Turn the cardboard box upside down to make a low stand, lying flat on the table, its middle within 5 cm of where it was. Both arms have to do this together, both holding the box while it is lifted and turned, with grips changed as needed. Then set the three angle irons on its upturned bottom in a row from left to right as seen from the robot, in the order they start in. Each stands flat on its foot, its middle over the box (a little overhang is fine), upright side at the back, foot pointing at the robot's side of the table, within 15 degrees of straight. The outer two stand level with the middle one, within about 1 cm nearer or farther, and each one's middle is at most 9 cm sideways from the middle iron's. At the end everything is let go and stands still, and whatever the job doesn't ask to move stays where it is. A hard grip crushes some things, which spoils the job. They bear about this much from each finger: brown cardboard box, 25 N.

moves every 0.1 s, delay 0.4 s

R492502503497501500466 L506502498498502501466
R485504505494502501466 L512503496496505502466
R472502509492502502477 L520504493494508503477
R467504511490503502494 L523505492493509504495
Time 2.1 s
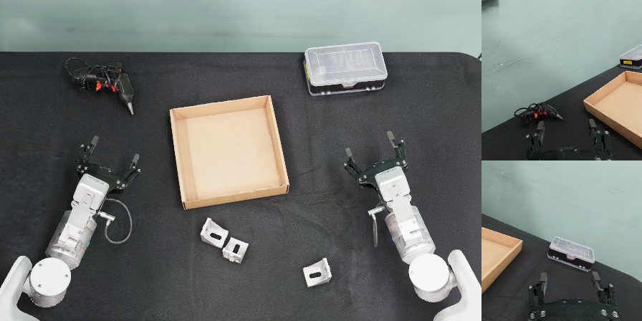C564 R560743378473509596591470528070e597717240 L446743376529511595591529469070e406715238

R465501511491503503500 L523504492493509504500
R466502511490503503500 L522504492493509504500
R465503512489503502500 L522504492493509505500
R466502512490503502500 L521503493493509504500
R466503512488504503500 L522503493492510505500
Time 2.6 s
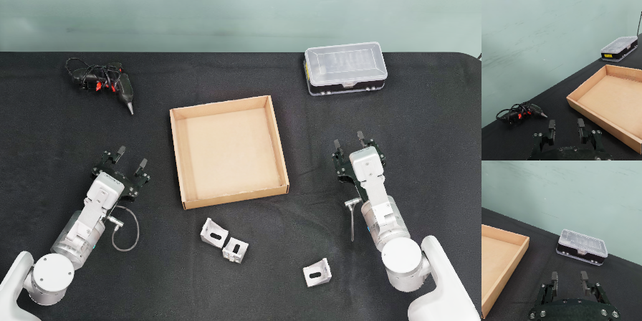C564 R550747381478523595593476528037e591719245 L455746372539522590585530456037e404714239

R465505512486504503500 L523504492490511506500
R474500509491502502500 L517501495494508504500
R477500509489503502500 L516501496494509504500
R477506509484505503500 L520506492490513506500
R481497508492503503500 L511500498494508504500
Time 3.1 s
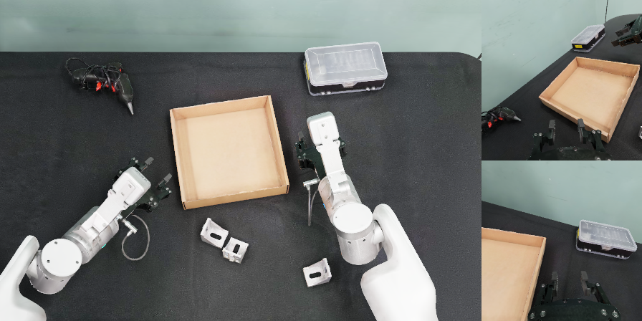C564 R534750387483543589596486525037e578720256 L466749367551539577573529438037e401711244

R487497506492504502500 L510500499494507504500
R489504504486505502500 L515505494490511506500
R488497505491503502500 L511500499495508504500
R494497505495502501500e497490513 L509499500495507503500
R496502502495502501500e501491512 L511504495491510504500
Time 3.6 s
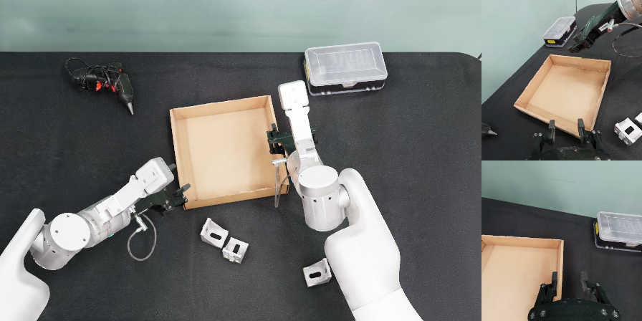C564 R524752391486560579598494521037e565717266 L475751364559553561558524422037e401707252

R499499503497501499500 L510500499494508504500
L507499500495507504500
L508501498493509504500
L507500500493509504500
Re508497503 L504499501496505503500
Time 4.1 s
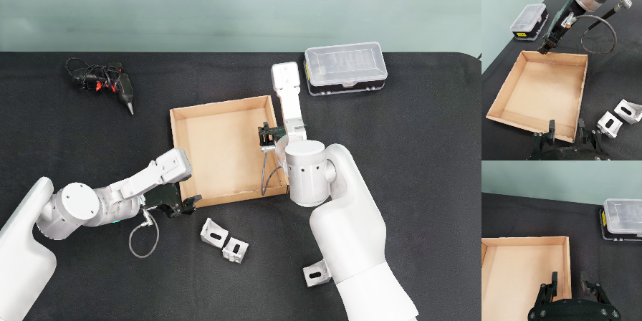C564 R520753392488570571599500517037e560712274 L480752361563565542543517411037e403703262

Re509497504 L504500501495507504500
R504500501 L506503497490511506500
L506498501493509504500
L504497503496506503500
L501500501497503502500
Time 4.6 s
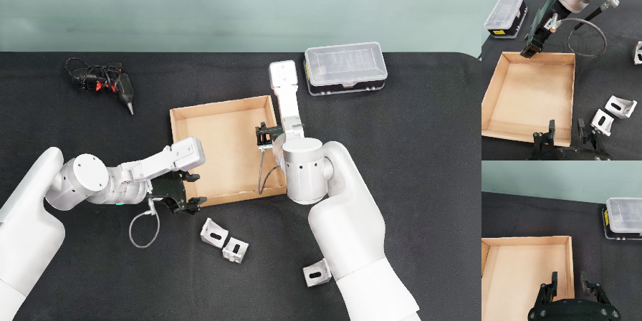C564 R519753392488571570599500517037e560711275 L483753359563573526529508405037e407698271

Re506497503 L502499501
Re506497503
R502498501
hold
hold
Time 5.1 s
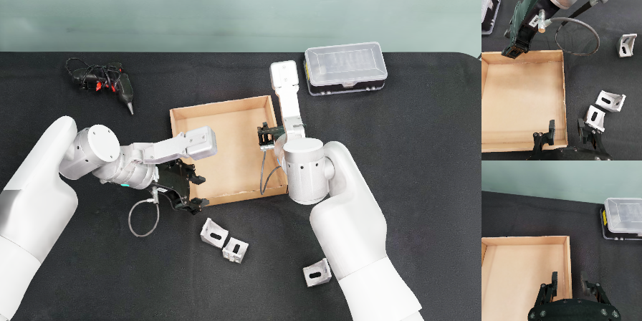C564 R519753392488571570599500517037e561711275 L485753359561579511517500402037e412693279

hold
hold
hold
hold
R499506500500500501495 L500506501500500500495
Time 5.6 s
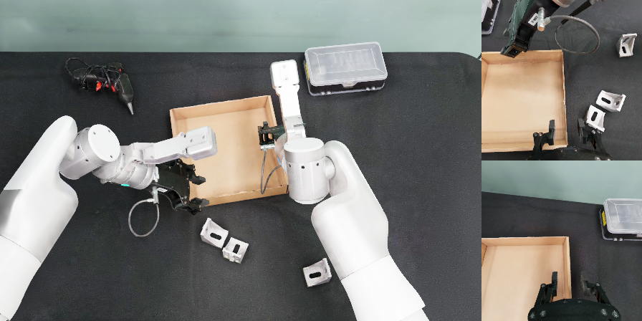C564 R520753392489571570599500517037e563710276 L485754359561579510517500402037e412693280

R499512500500500501495 L500511501500500500495
R501519499499500500490 L500517500500500500490
R501520498499500499490 L500518499500500500490
R500517498499500499490 L500516499500500500490
R498514498499499500494 L500512500500500500494
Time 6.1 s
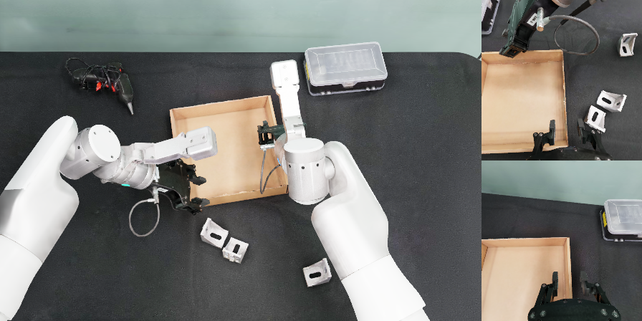C564 R519753393488570570599500516034e563710276 L485755359561579510517500401034e413694280

R499512499e504498502 L500510500e500498502
R500508499e505497502 L500507500e499496502
R503506500500500499495 L497506501500500501495
R501507500500500500495 L497507501500499501495
R501509499500500500495 L499508500500499500495
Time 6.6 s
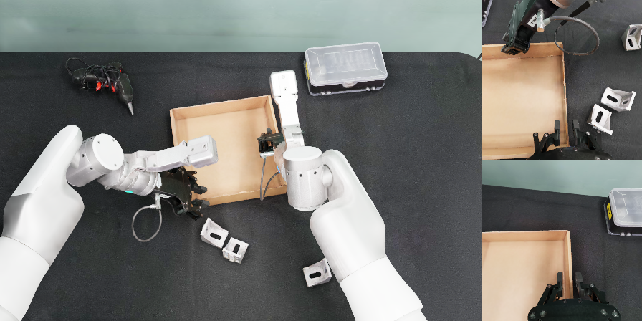C564 R519761392488570570599501517020e563710276 L486762359561578510517500401020e415695280

R500509499 L500508499
R500507498499500500493 L500505500500500500493
R499504498499500500493 L500502500500500500493
R499502499
R499502499
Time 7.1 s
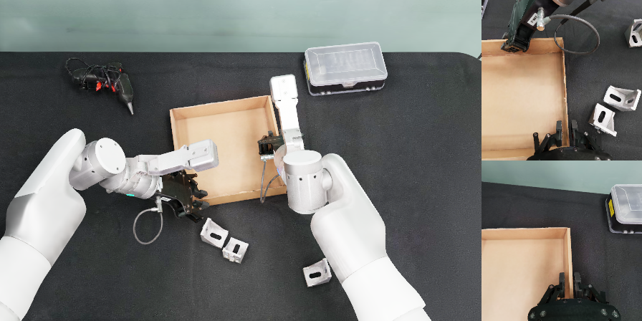C564 R520764393488570570599500517014e564710276 L485765359561579511517500401014e415695280

R499503499
R499503499
R499502499
R500502498500500500495 L500500500500500500496
R500502498500500500505
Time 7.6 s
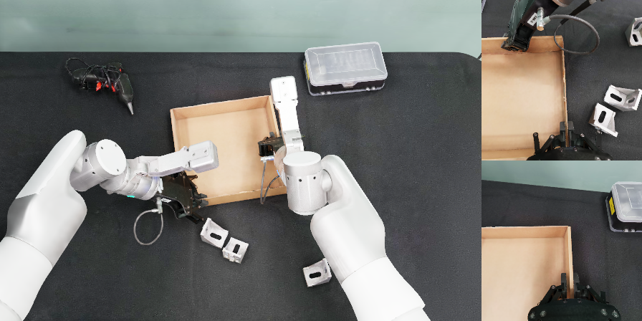C564 R520764393488570570599500517010e563710276 L485766359561579510517500401004e416695280

R500502498
R500502499
R500502499
R500502499 L500500500500500500505
R500502499
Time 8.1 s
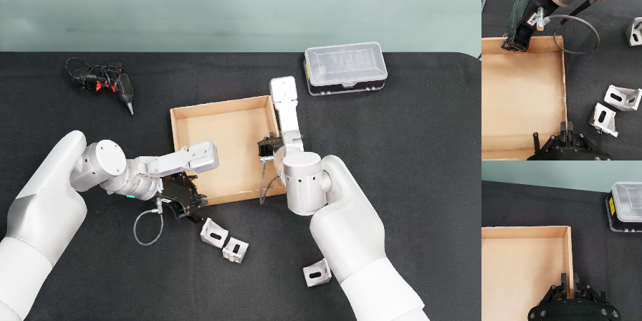C564 R520764393488570570599500517010e563710276 L485766359561579510517500401002e416695280

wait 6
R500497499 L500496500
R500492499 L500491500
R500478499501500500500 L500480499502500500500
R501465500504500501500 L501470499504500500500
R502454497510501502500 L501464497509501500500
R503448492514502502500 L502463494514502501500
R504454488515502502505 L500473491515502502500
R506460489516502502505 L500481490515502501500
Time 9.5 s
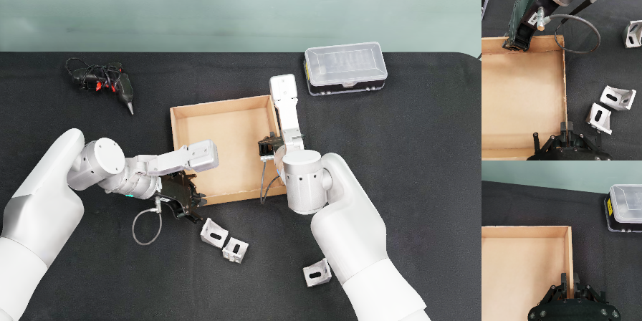C564 R520760391488570570599500517010e565711275 L485761358560579511517501401002e413695279

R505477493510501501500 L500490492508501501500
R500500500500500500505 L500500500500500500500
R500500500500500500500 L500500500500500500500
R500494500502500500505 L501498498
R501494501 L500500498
